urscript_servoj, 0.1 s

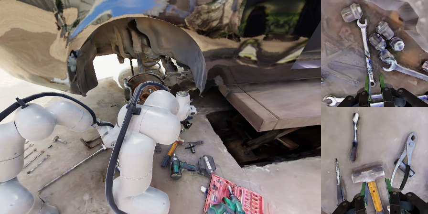R joints -16 10 -8 -124 -1 143 13, 547 -517 169, 13 -10 -99, -57 -82 1, 38. L joints -26 28 -18 -124 16 150 -11, 395 -126 10, 0 0 -100, -69 -72 1, 20. Camera -244 -368 980, 79 2 -61, 2 -100 0
servoj([-0.2756, 0.1674, -0.1346, -2.1629, -0.0240, 2.4981, 0.2296]) # right
rq_move(144) # right
servoj([-0.4511, 0.4864, -0.3087, -2.1720, 0.2765, 2.6225, -0.1886]) # left
rq_move(197) # left

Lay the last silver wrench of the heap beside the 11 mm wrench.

rq_move(146) # right
servoj([-0.4539, 0.4917, -0.3032, -2.1717, 0.2828, 2.6275, -0.1920]) # left
